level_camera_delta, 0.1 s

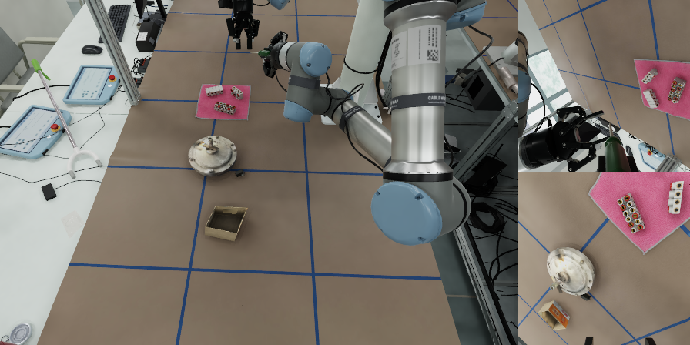R -58 670 1054, 1 84 -55, 73 37 58, 53. L 22 593 894, -37 48 80, -34 73 -60, 23. Camera 1002, 0 81 58, 100 0 0

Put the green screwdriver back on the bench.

R505491498499501497501 L500500500500500500477
